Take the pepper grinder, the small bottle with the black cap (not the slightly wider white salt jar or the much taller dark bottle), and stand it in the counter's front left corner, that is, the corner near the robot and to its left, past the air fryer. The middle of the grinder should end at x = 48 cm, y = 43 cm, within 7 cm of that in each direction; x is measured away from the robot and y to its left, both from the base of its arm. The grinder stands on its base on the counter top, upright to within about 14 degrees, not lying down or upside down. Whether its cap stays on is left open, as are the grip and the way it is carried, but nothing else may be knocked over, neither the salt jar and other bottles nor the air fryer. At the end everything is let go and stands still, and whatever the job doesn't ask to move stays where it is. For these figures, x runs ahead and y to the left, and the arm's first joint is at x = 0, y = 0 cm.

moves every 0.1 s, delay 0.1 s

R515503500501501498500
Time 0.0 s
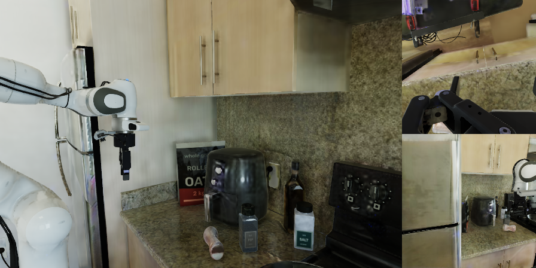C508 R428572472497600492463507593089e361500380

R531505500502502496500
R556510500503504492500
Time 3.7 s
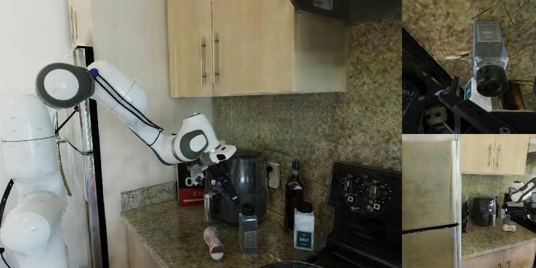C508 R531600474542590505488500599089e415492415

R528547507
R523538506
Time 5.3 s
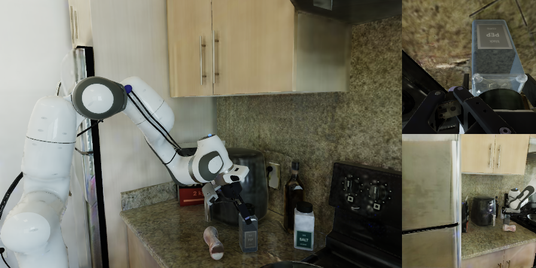C508 R540615476541591505487500599059e429498419

R500499500500500500460
R500499499500500500460
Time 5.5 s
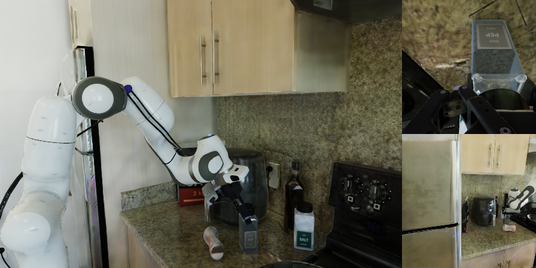C508 R540615476541591505487500599058e429498419

R500499499500500500460
hold
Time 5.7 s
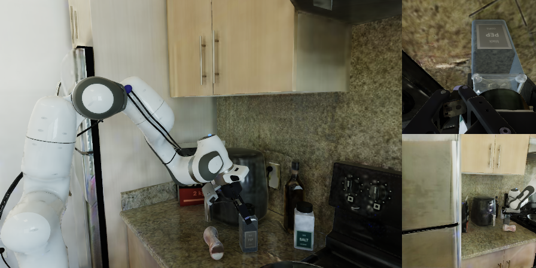C508 R540615476542591505487500599058e429498419

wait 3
R499488500
R499477500
R497460500
R493446500
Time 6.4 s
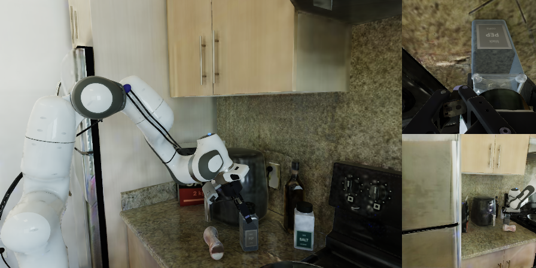C508 R541611476543590506488499599058e427497418

R482440500
R472440500
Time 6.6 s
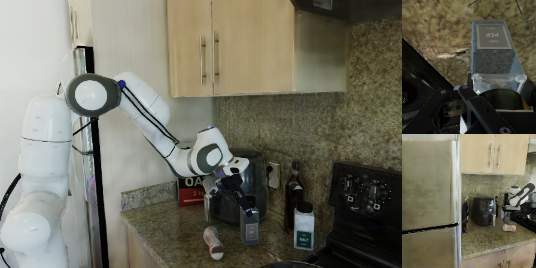C508 R541603476543590506488499599058e423495417

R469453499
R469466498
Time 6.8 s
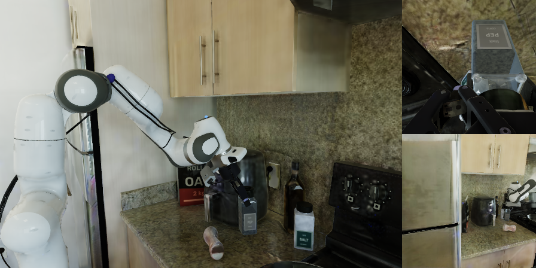C508 R538593477544590506488499599052e417493416

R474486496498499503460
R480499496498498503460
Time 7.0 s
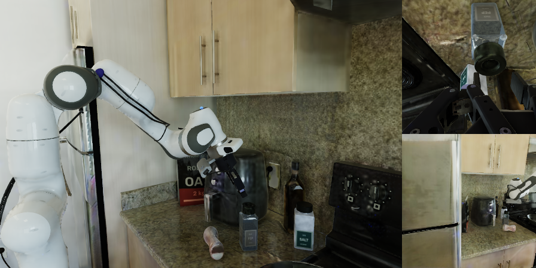C508 R535588477545589506488499599037e413492414

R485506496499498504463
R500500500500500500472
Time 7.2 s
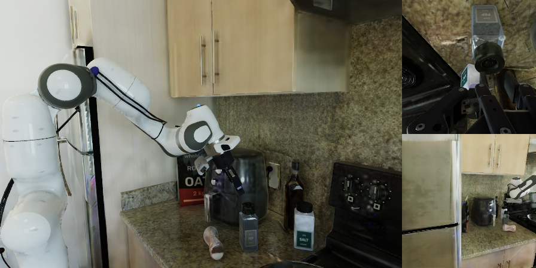C508 R534588477545589506488500599019e412491414

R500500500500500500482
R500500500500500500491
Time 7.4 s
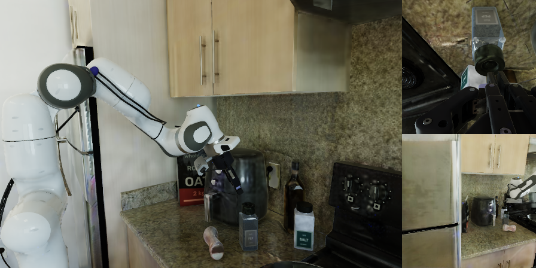C508 R534588477545589506488499599000e411491414

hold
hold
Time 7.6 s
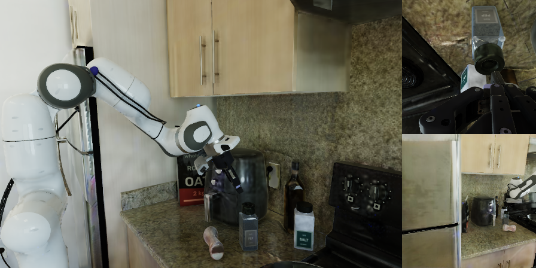C508 R534588477545589506488499599000e411491414

hold
R500501500500500500540
R500501500500500500540
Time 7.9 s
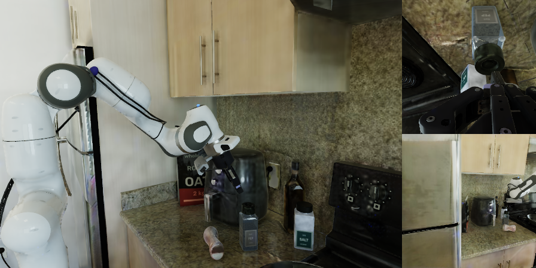C508 R534588477545589506488499599003e411491414

R500501500500500500540
R500501500500500500540
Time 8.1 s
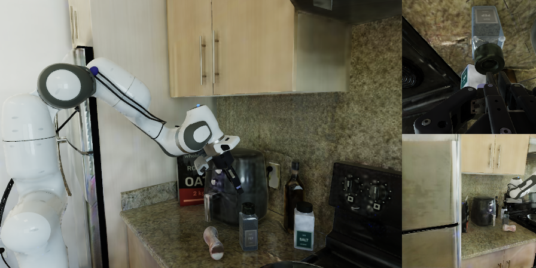C508 R534588477545589506488499599021e411491414

R500501500500500500540
R500501500500500500540
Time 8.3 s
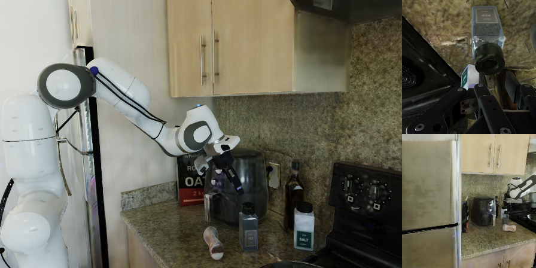C508 R534588477545589506488499599039e411491414

R500501500500500500540
R500501500500500500540
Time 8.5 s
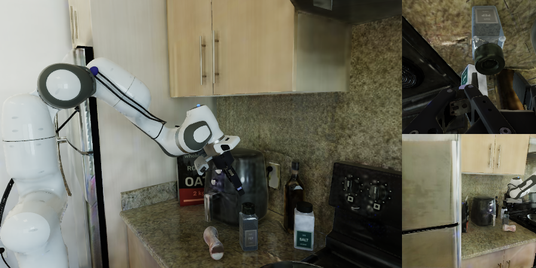C508 R534588477545589506488499599057e411491414

R500501500500500500532
R500501500500500500523
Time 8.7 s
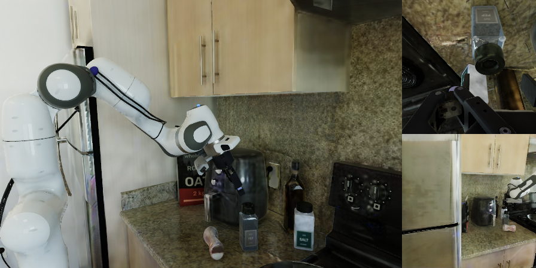C508 R534588477545589506488499599075e411491414

R500501500500500500514
R500501500500500500505
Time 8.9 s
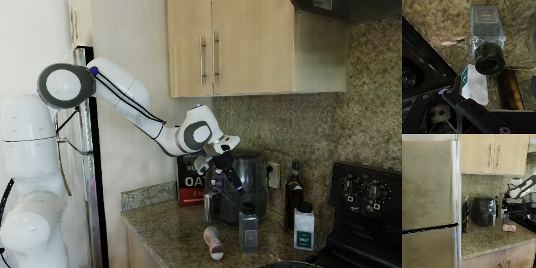C508 R534588477545589506488499599089e411491414

hold
hold
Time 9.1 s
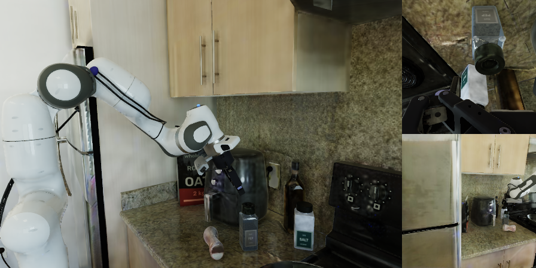C508 R534588477545589506488499599089e412491414

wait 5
R500511501
R501522501499499501500
R504538501
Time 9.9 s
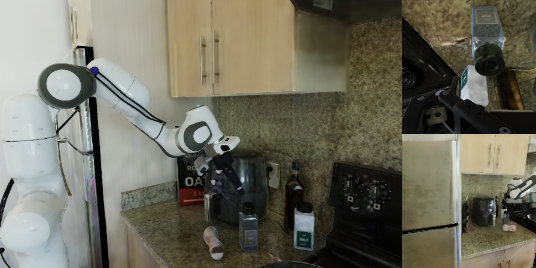C508 R534590477545589506488500599089e412491414

R507550502499499503500
R513556502
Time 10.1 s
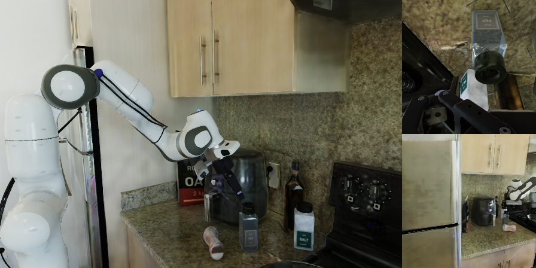C508 R534596477544590505488500599089e416492415

R519557503
R521547503
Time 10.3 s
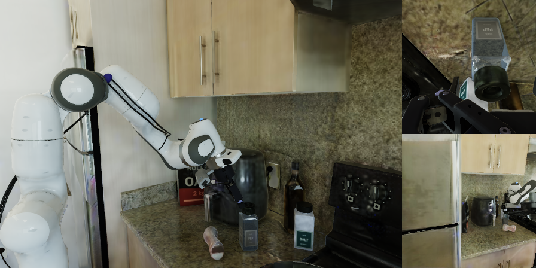C508 R535605477542591505487500599089e421494417

R522536503
R519521504
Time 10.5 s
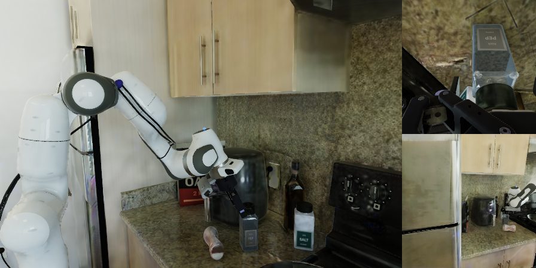C508 R537612477541591506487500599089e426497418

R516511504
R512503504
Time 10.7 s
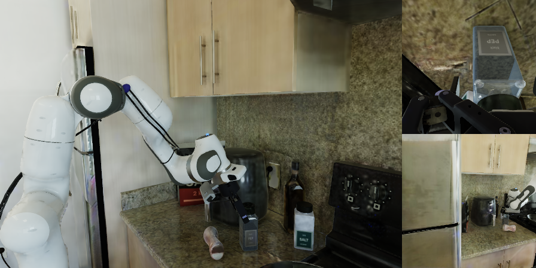C508 R539616477541591506487499599089e429498419

R510499503
R508497502
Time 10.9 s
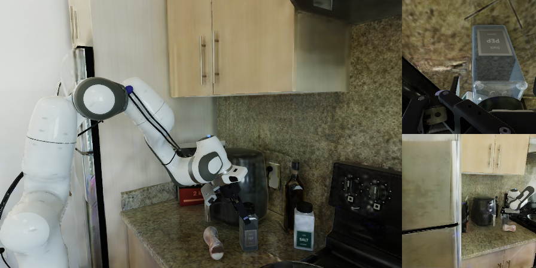C508 R539616478541591506487499599089e430498419

R507497501
R506498501
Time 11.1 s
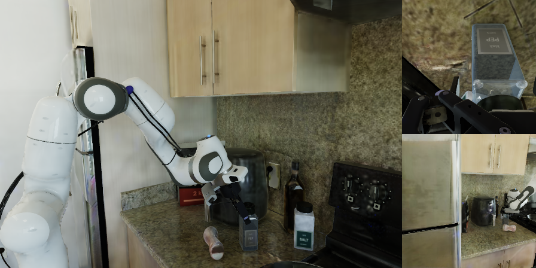C508 R539616478542591506487499599089e430499419

R506498501
R505499501
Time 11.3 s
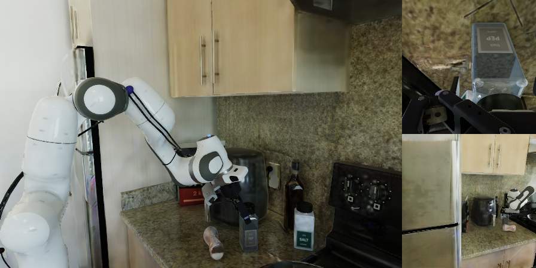C508 R540615478542591506487499599089e430499419

R503500501
R501500501
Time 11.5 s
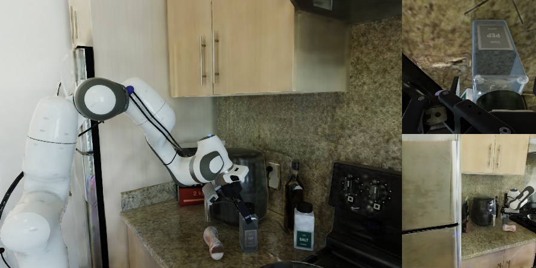C508 R541615478542590506487500599089e430499420

hold
hold
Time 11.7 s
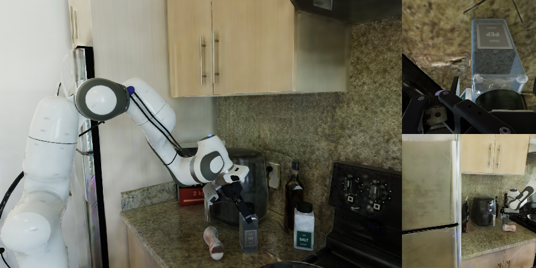C508 R541615478542590506487500599089e431499420

hold
hold
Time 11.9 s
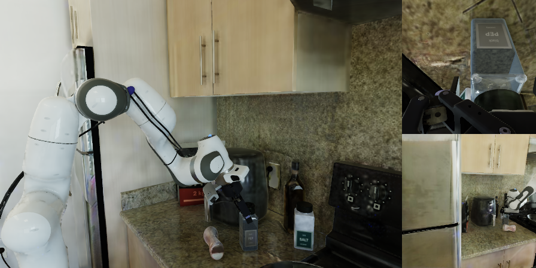C508 R541615478542590506487500599089e431499420

hold
hold
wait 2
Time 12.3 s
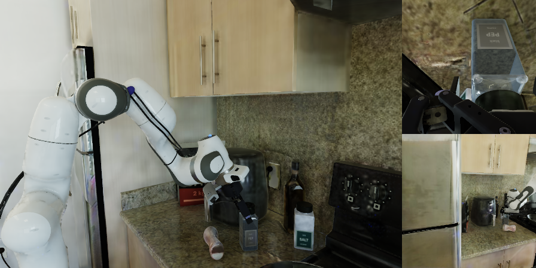C508 R541615478542591505487500599089e431499420

hold
R499499500500500501460
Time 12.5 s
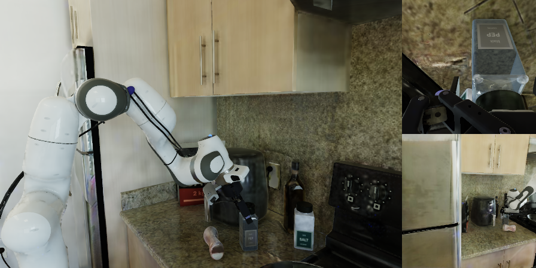C508 R541615478542591505487500599089e431499420

R499499500500500501460
R499499500500499500460
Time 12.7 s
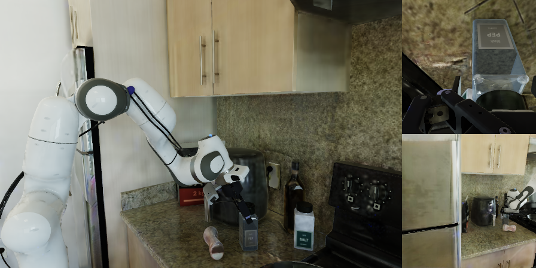C508 R541615478542591505488500599076e431499420

R499499501500499500460
R499500501500499500460
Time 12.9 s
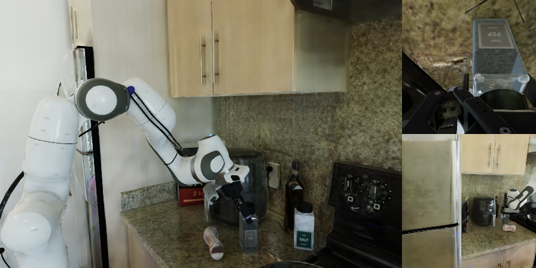C508 R541615478542591505488500599059e431499420

R499500501500499500460
R499500500500499500460
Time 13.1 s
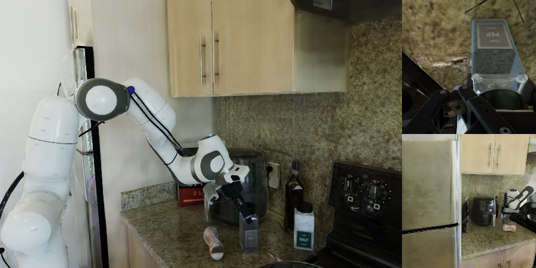C508 R541615478542591505488500599058e431499420

R499500500500499500460
hold
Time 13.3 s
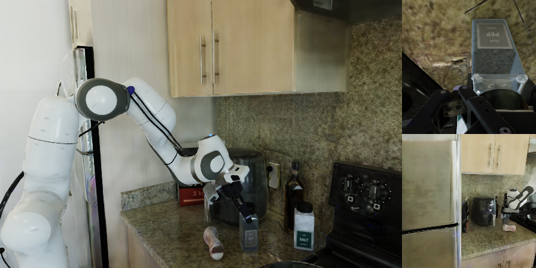C508 R541615478542591505488500599058e431499420

hold
hold
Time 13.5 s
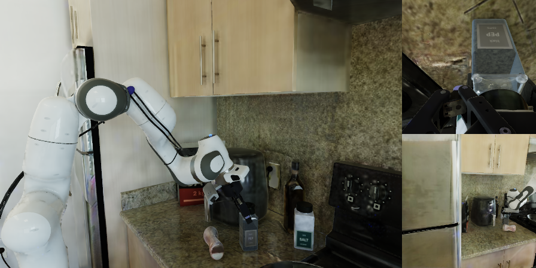C508 R541615478542591505487501599058e431499420

hold
R500494499
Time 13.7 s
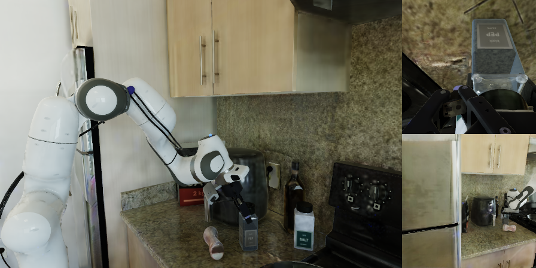C508 R541615478542591505487501599058e431499420

R500489499
R499475499
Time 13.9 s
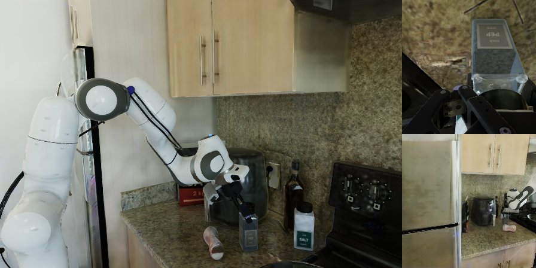C508 R541615478542591505486501599058e430499420

R499462499
R496452498
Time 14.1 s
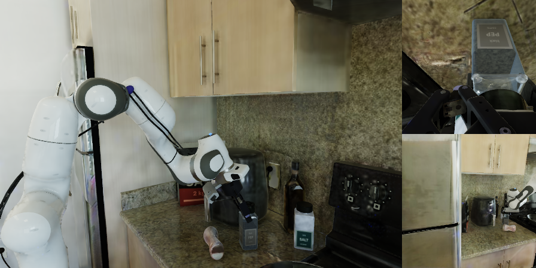C508 R541612478542591505486501599058e429498419

R493447498
R485449498
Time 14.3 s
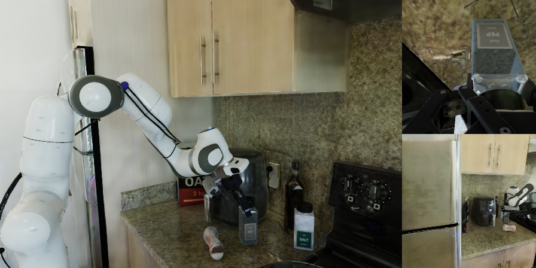C508 R540605479542591505486501599058e425496418

R479452498
R478463498
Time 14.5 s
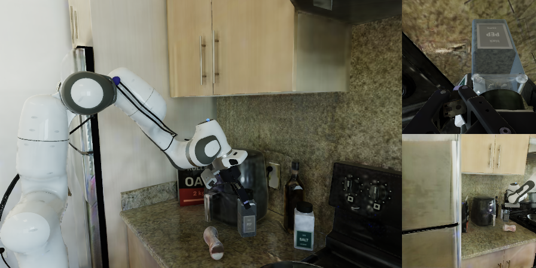C508 R538598479542591505486501599058e421494417

R478472496
R484483495
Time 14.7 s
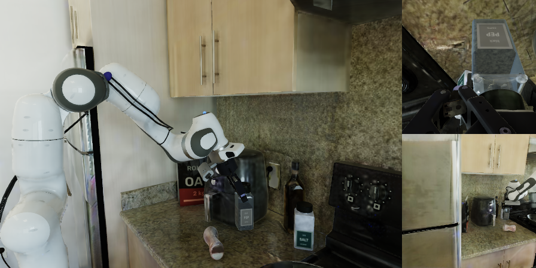C508 R536593479542590505486501599058e417493416

R490491495
R494496496
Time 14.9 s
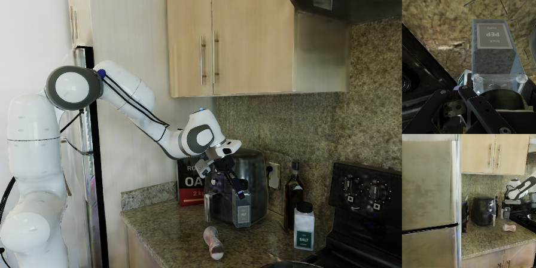C508 R534592479542590505486501599058e415492415

R496497498
R498497498
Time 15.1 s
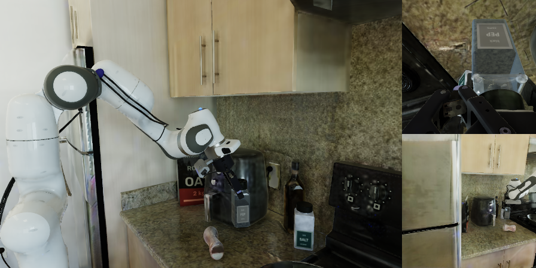C508 R533592478542591505486501599058e414492415

R498496499
R499496499
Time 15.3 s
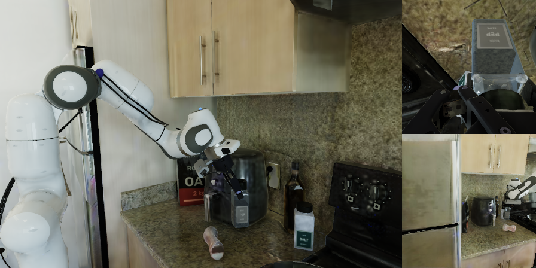C508 R533592479542591505486501599058e414492415

R499497499
R500499499
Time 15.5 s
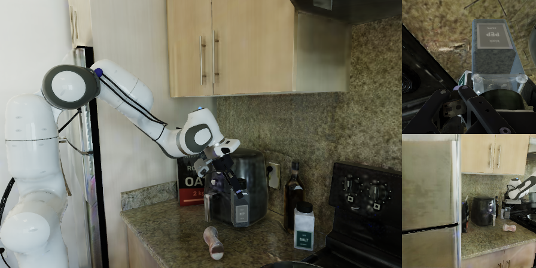C508 R533591478542591505487500599058e413492415

hold
hold
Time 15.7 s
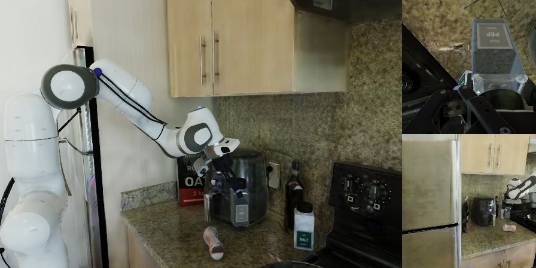C508 R533591478542591505487500599058e413492415

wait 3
R485500502500497500490
R468500504500493500490
